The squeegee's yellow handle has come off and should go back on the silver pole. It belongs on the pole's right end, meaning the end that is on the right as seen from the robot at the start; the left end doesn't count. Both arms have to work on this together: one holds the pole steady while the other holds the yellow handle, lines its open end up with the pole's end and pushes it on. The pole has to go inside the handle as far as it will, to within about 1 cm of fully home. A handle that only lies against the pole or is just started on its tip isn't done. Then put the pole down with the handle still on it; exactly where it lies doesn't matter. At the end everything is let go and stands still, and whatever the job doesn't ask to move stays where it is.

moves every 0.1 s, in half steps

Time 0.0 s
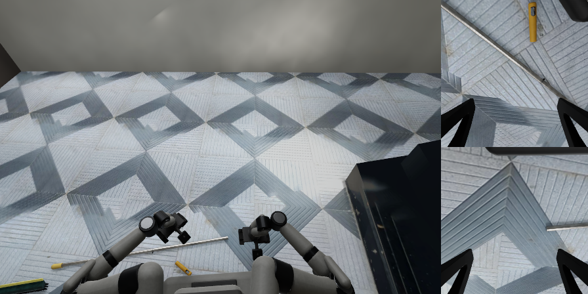C548 R525778352499600501400499496089e585720292 L433771361498600499433498426089e377707290

R492502499500504500500 L494502501
R480498502502508500500 L486504499500496500500
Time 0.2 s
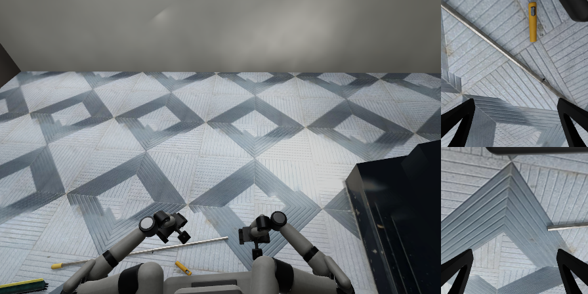C548 R526778352500600501400500498089e584720292 L433771361498600499433498426089e377707290

R462504497502520498500e497498508 L472510500500490500500
R443506495502526498500e493504511 L460516499498486500500e494452495
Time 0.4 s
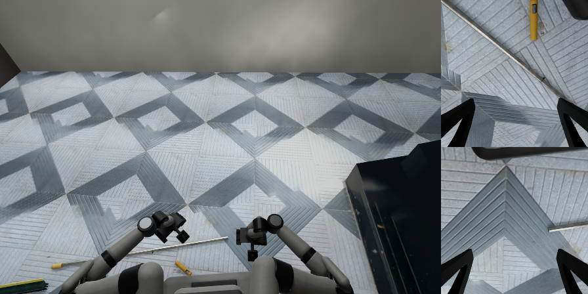C548 R521781350501600499400501507089e584721292 L431772361499600499435499424089e377705289

R429504496502534498495 L444526497498482500495e493444493
R422502507504542496495 L430520504500480502495
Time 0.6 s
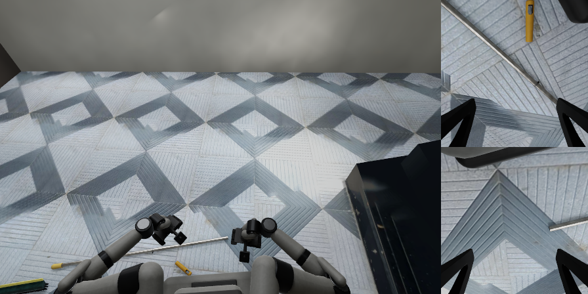C548 R516782350504600499402504521086e581725293 L426775360500600498440498420086e376700288

R397510495502548498493e456548528 L421520511502476504494
R389512494502554498500e457510556 L420534503500474502500
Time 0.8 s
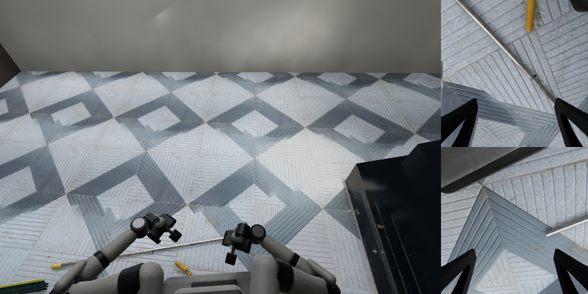C548 R505786346506600495408507538082e577730296 L419777362499600500446499416082e375698287

R390508505504560496494 L416546499500472500494
R390506524508564495500 L413552495498470500495
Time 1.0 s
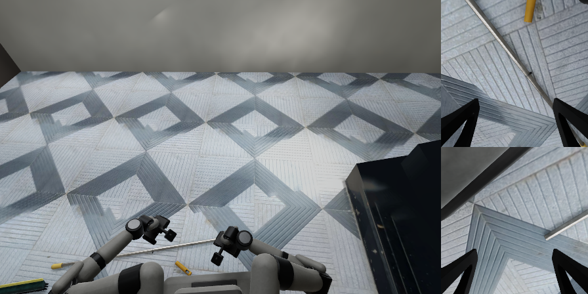C548 R498788346507600494416509554079e573730301 L414780362500600500452500412079e375697286

R376516511504564496493e401492611 L413558497498468502493
R372518509502566496495e379492613 L416560499500468500500
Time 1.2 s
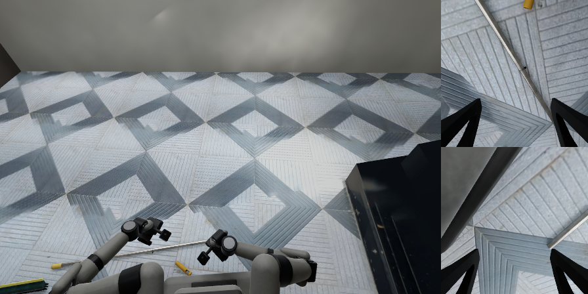C548 R484793343509599488437515576074e561730313 L403787363499600500464500407074e375698285

R371520517504566498493 L421568497500468498493
R364524510502566502500 L425570496498468500495
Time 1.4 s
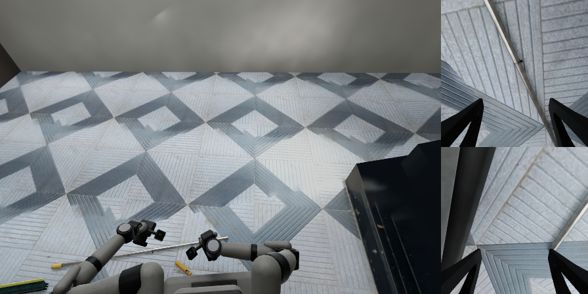C548 R473797346508599487459515590070e548732321 L394793363499600500475499403069e375700285

R369538495498564502493 L438574497498468498494
R375544489496562502495 L446576499500470498500
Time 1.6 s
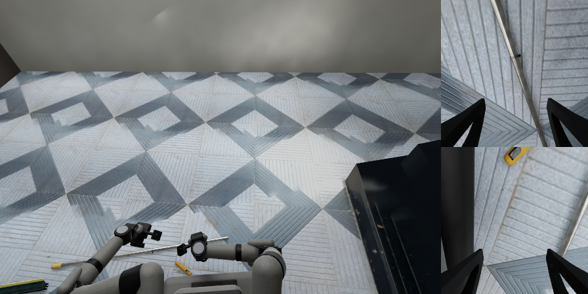C548 R462802346506599485481516597065e533736323 L388800363499600499485499401065e376705285

R384548486494560505494e363536494 L452578498502472498494
R392552483494556505500e373536475 L457578496500474500500
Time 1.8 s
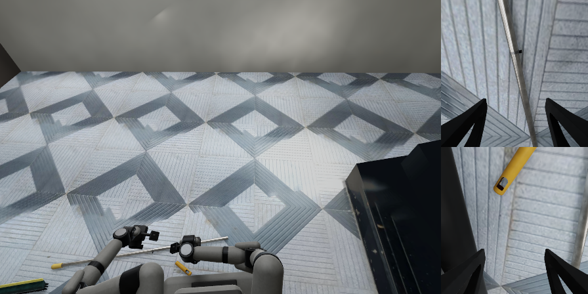C548 R453808344503598482502517598062e521740322 L384807363500600500495500400062e377710285

R408550486494550505495 L466572497500476500495
R419550489495548506500 L472564498502478500500
